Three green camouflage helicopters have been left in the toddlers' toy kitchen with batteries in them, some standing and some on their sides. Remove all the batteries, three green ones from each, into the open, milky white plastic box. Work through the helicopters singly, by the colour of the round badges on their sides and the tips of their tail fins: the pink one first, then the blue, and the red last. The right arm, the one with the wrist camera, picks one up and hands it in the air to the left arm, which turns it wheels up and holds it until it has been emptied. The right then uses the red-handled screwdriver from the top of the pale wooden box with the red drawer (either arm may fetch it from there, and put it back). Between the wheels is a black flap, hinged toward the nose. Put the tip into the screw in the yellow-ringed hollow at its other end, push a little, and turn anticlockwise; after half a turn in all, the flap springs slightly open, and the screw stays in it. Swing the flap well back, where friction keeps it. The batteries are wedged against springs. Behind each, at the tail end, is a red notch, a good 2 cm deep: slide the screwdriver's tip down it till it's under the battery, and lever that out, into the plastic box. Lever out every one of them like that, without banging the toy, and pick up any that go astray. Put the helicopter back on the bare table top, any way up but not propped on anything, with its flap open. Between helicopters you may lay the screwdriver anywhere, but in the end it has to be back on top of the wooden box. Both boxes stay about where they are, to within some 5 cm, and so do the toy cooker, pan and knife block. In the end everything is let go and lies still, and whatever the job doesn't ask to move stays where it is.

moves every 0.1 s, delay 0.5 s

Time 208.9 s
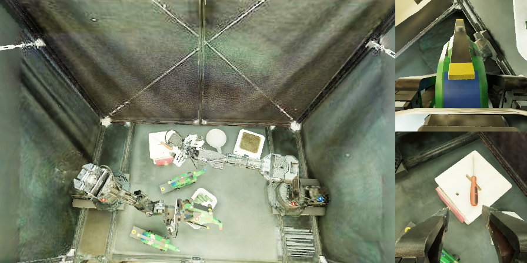C565 R469758350433566534543497590044 L506769281600507497504421439052

R491508515502502503500 L498511500506501502490
R493505513501502503500 L498511501502500503490
R495504511501502503500 L498511501
R496501510501502503500 L498511501
R496500509 L498511501
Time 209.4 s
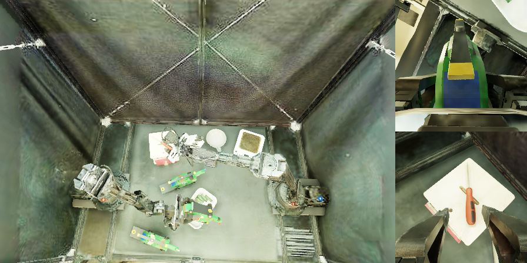C565 R462767359431561538547498588044 L506768281600506496500453412052

R497500509 L498509501
R497500509 L498506500
R497499510500502503500 L499503500
R498497508500502503500
R500495505
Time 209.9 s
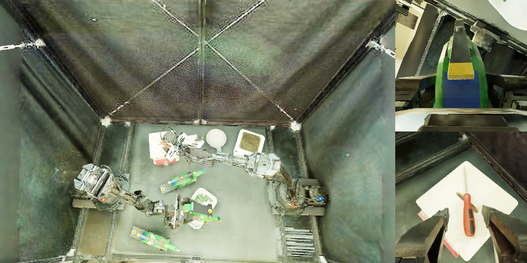C565 R458772363430559541549498587044 L506768281600507496500457410052

R501495503
R501494503
R501495504
R501494504
R501496503
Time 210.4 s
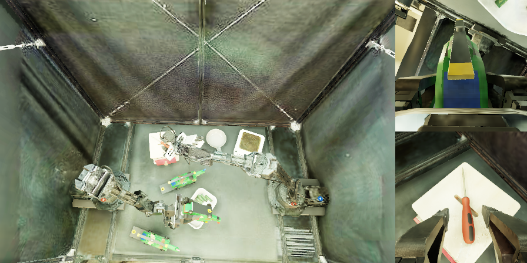C565 R457774365430558542550499586044 L506770282600509497501458409052

R501496502
R501496501
R500496500
R500495500
R500495500
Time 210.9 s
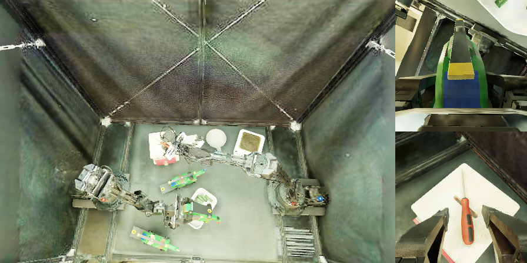C565 R457774365430557542551499586044 L506770282600509497501458409052

R501496500
R500496499
R500496500
R500498500
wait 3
R494508502500499499500
